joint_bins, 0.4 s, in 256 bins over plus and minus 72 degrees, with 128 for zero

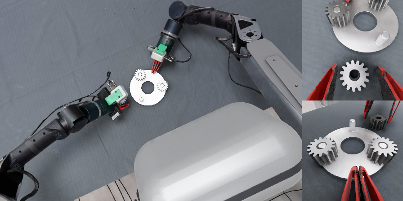R joints 11 167 -137 49 -82 -115, 400 -67 16, -55 72 -43, 79 61 1, 0. L joints -7 136 -64 28 39 10, 355 87 29, 9 -65 -76, -99 -13 0, 55. Camera 201 46 900, 12 -6 -99, -44 -90 0

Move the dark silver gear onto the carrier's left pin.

128 128 128 128 128 128 0 129 136 146 170 146 68 143
